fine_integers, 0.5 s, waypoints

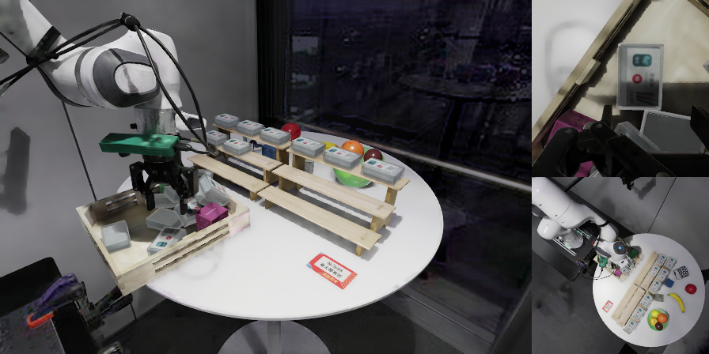R 405 40 82, -15 -12 -98, -56 83 -1, 69. Camera 200 -490 453, 60 64 -49, 73 -69 -1
40493,4011,8224,8713,-28265,994,6926

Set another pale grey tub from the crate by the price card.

39626,2758,2024,8772,-28709,960,6956
